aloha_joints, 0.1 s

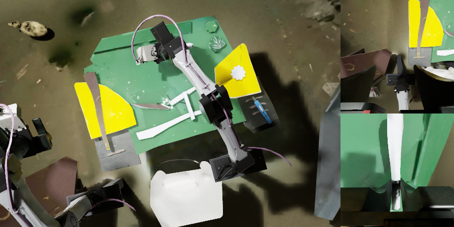R joints 19 146 132 -55 -6 -71, 538 -139 34, 29 21 -93, 96 -1 30, 17. L joints 12 85 111 -88 6 10, 272 358 317, 48 0 -88, 1 -100 0, 86. Camera 163 -63 1210, 9 -2 -100, -25 -97 -1
[0.208, 1.483, 1.941, -1.535, 0.099, 0.177, 0.98, 0.337, 2.549, 2.295, -0.967, -0.104, -1.241, 0.19]

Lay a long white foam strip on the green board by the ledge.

[0.208, 1.483, 1.941, -1.535, 0.099, 0.177, 1.00, 0.340, 2.547, 2.283, -0.963, -0.119, -1.261, 0.14]
